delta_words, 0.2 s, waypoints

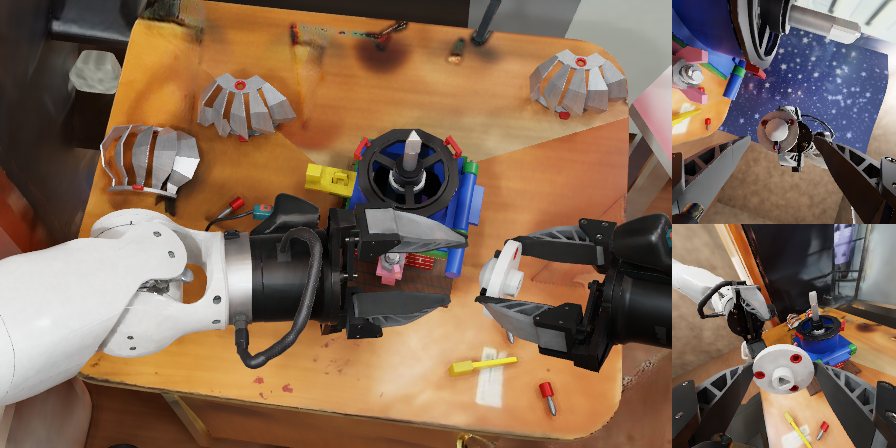R 145 745 263, -86 41 31, 45 30 84, 68. L 87 735 265, 99 8 9, 5 -96 29, 81. Camera 924, 0 92 39, 100 0 0

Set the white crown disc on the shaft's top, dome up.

R left 3 up 3 away 1 tipaway 2 ccw 1 tipleft 2 close 41 L open 1
